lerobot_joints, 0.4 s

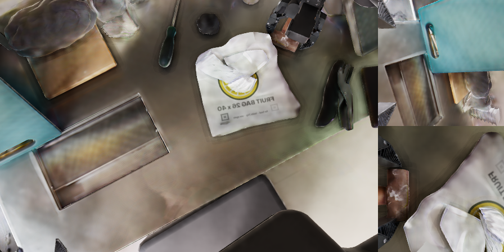R joints -49 -57 59 -61 15 -38 76, 430 -383 17, -13 16 -98, 79 61 0, 78. L joints 56 9 46 -161 22 49 -36, 262 327 169, 77 -23 -60, -29 -96 0, 108. Camera 202 11 944, 15 -8 -99, -46 -89 0
{"right_j1.pos": -49.2, "right_j2.pos": -57.2, "right_j3.pos": 58.7, "right_j4.pos": -61.3, "right_j5.pos": 14.7, "right_j6.pos": -38.3, "right_j7.pos": 76.5, "right_grip.pos": 72, "left_j1.pos": 56.0, "left_j2.pos": 8.6, "left_j3.pos": 45.5, "left_j4.pos": -160.6, "left_j5.pos": 22.2, "left_j6.pos": 48.6, "left_j7.pos": -35.7, "left_grip.pos": 100}

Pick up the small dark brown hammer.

{"right_j1.pos": -46.4, "right_j2.pos": -65.3, "right_j3.pos": 57.7, "right_j4.pos": -82.1, "right_j5.pos": 22.0, "right_j6.pos": -25.4, "right_j7.pos": 74.4, "right_grip.pos": 35, "left_j1.pos": 56.0, "left_j2.pos": 8.6, "left_j3.pos": 45.5, "left_j4.pos": -160.6, "left_j5.pos": 22.2, "left_j6.pos": 48.6, "left_j7.pos": -35.7, "left_grip.pos": 100}
